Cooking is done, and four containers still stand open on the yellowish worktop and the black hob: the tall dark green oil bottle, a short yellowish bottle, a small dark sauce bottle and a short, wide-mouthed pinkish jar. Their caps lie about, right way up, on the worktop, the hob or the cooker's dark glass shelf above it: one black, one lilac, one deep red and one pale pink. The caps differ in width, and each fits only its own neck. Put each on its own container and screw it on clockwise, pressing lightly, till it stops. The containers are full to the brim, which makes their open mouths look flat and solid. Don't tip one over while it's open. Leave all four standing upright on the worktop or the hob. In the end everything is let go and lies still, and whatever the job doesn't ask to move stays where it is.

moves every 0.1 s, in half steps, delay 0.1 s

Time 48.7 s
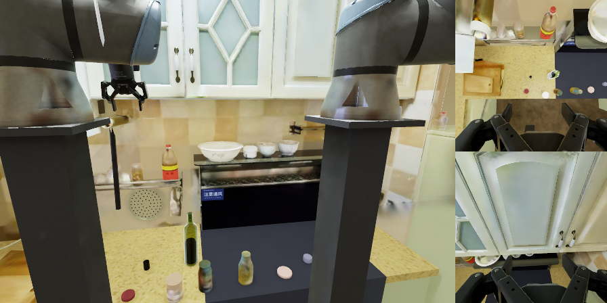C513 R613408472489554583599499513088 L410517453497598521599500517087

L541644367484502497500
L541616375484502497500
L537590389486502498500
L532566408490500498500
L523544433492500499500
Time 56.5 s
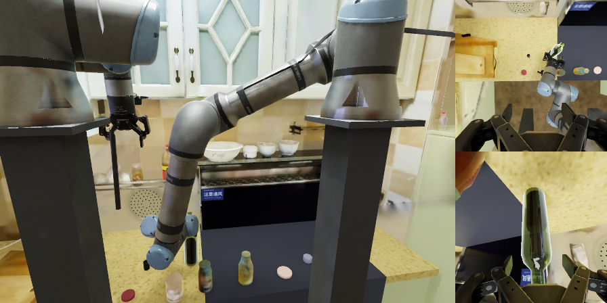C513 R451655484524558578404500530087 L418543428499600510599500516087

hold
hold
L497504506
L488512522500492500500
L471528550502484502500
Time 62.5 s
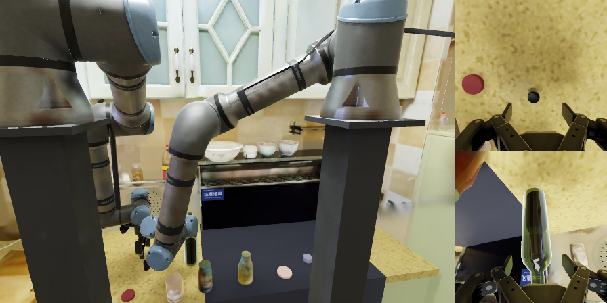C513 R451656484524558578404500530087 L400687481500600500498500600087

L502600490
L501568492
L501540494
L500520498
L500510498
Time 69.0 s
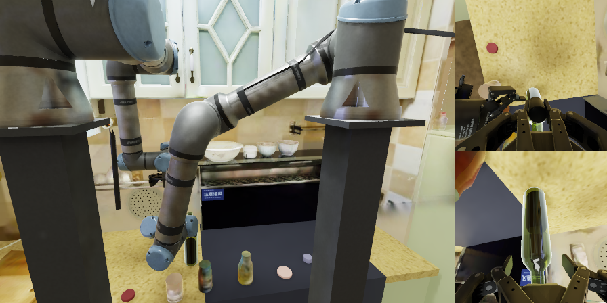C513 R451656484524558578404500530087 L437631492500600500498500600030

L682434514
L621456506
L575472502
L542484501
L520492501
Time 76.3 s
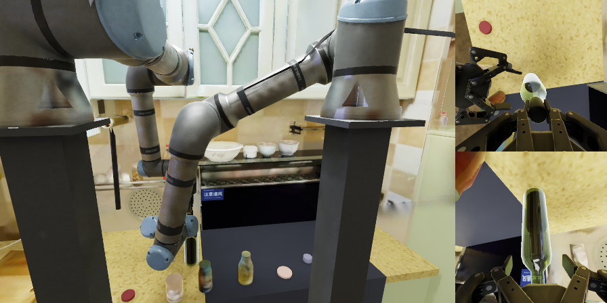C513 R451656484524558578404500530087 L454641494500600500498500600030

L498512498
L498512498
L498512498
L498514498
L498514498
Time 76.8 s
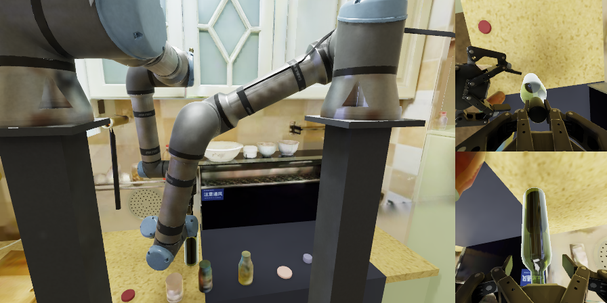C513 R451656484524558578404500530087 L454642494500600500498500600030

L498512498
L500500500
L500500500
L500498498
L500496498
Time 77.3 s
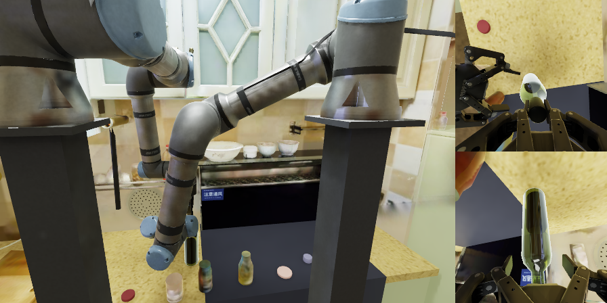C513 R451656484524558578404500530087 L454643495500600500498500600030

L500494498
L500494500
L500496502502544500490
L500498502502588500490
L498500502502584500490
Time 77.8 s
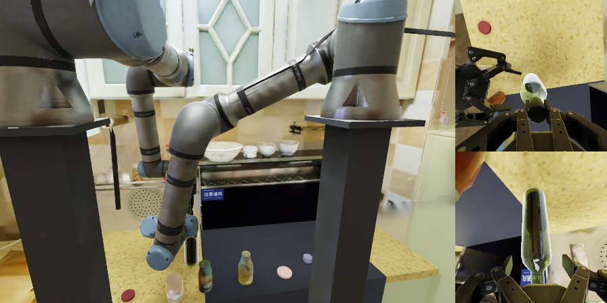C513 R451656484524558578404500530087 L454642494500600500502500600030

L498502502500568500490
L496504499500542500490
L496506499500522500490
L496508499500510500490
L498506500
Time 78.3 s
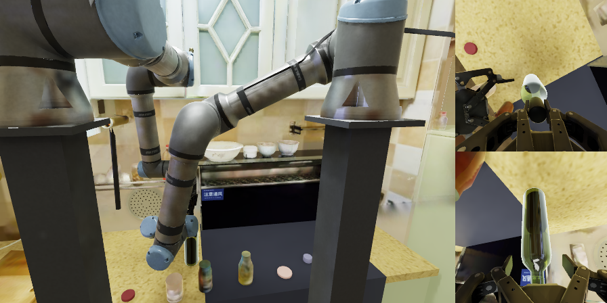C513 R451656484524558578404500530087 L454642494500600500534500594030

L498510498
L498510498
L498512498
L498512498
L498512498
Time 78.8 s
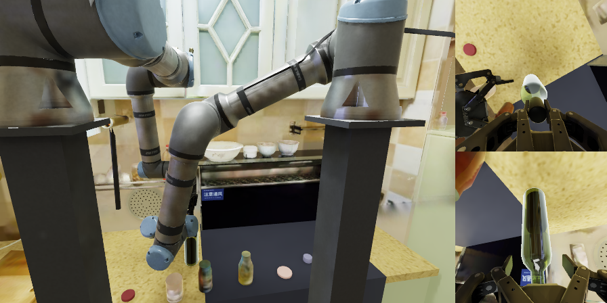C513 R451656484524558578404500530087 L454643494500600500535500594030

L500500500
L500500500
L500498498
L500496498
L500494498
L500494500
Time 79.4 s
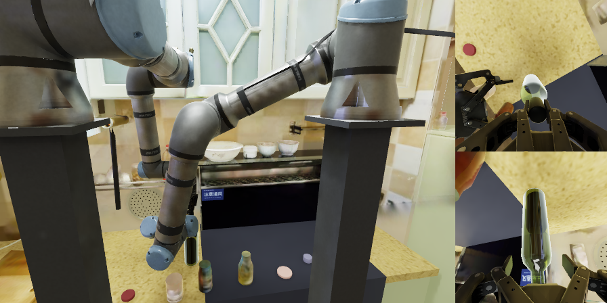C513 R451656484524558578404500530087 L454643495500600500535500594030

L500496502502544500490
L500498502502586500490
L498500500502584500490
L498502500500568500490
L496502497500542500490
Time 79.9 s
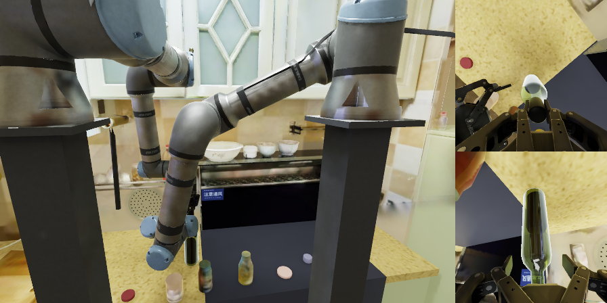C513 R451656484524558578404500530087 L454642494500600500560500580030

L496502497500522500490
L496504497500510500490
L496506499
L498508500
L498510500
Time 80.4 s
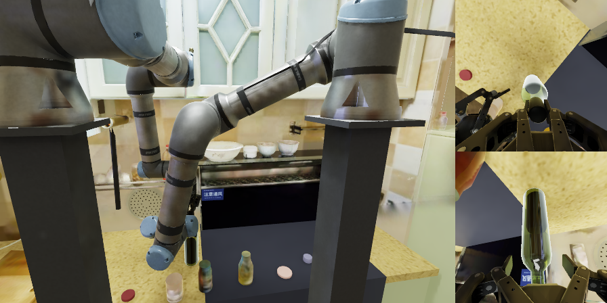C513 R451656484524558578404500530087 L454642494500600500567500574030

L498512500
L498514498
L498514498
L498514498
L498512498
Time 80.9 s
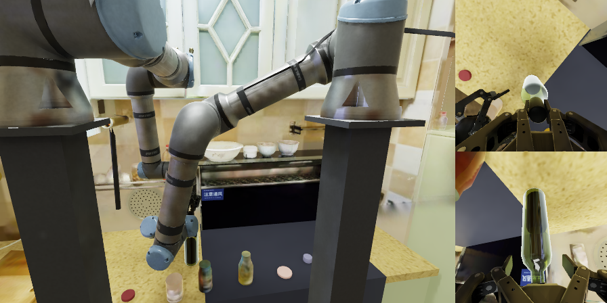C513 R451656484524558578404500530087 L453643494500600500567500574030

L498512498
L500500500
L500500500
L500496500
L500494500
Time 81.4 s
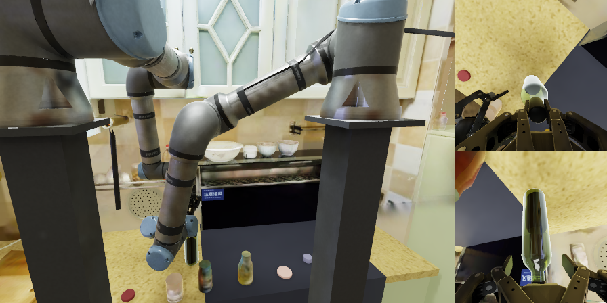C513 R451656484524558578404500530087 L454644495500600501567500574030

L500494502
L500496502502534500490
L500498502502566500490
L498500500502564500490
L498502498500552500490
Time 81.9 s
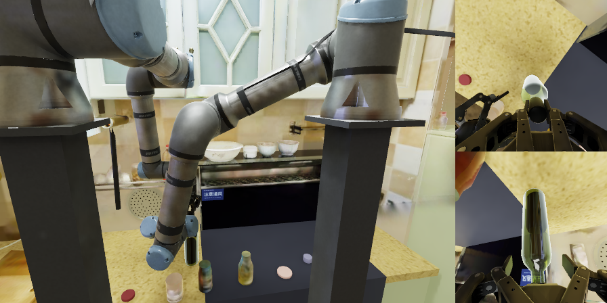C513 R451656484524558578404500530087 L454643495500600501575500567030

L498502498500532500490
L497504495500516500490
L496504497500508500490
L500500500500500500490
hold
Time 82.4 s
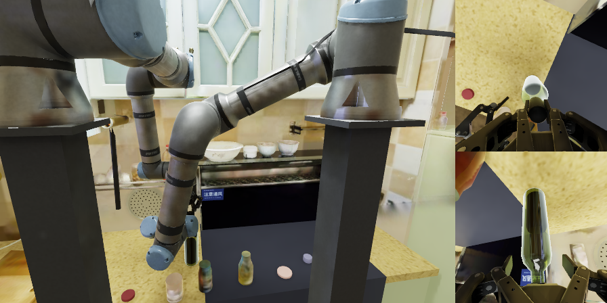C513 R451656484524558578404500530087 L454643494500600501585500552030

hold
hold
L500500500500544500490
L500500500500588500490
L498502500500586500490
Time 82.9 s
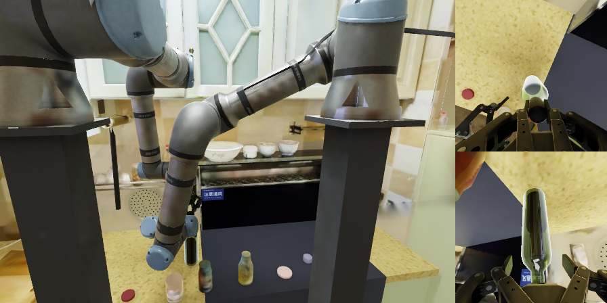C513 R451656484524558578404500530087 L454643494500600501587500549030

L498504498500570500490
L497504495500542500490
L500500500500500500490
L500500500500500500490
hold
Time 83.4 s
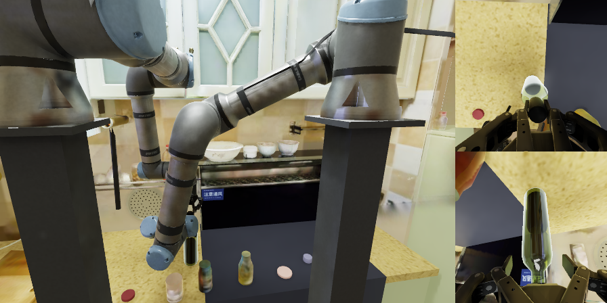C513 R451656484524558578404500530087 L454643495500600501598500521030

hold
L500500500500544500490
L500500500500588500490
L498502500500586500490
L500500500500500500490
